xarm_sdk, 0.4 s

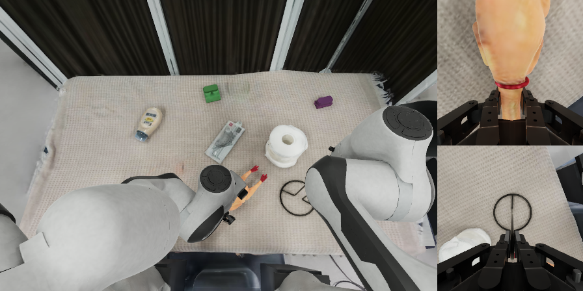R 307 -272 229, -1 2 -100, -90 43 1, 6. L 238 18 49, -7 1 -100, -69 -72 4, 25. Camera 118 -14 888, 40 4 -92, 4 -100 -3
right.set_servo_cartesian([306.8, -272.1, 229.4, 179.2, 0.9, -115.7])
right.set_gripper_position(56)
left.set_servo_cartesian([238.1, 18.0, 49.3, 177.7, 3.6, -44.0])
left.set_gripper_position(249)

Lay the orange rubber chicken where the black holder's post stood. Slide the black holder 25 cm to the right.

right.set_servo_cartesian([306.3, -284.0, 225.9, 180.3, 0.1, -114.0])
right.set_gripper_position(0)
left.set_servo_cartesian([242.0, 1.7, 20.7, 177.3, 4.1, -43.1])
left.set_gripper_position(0)
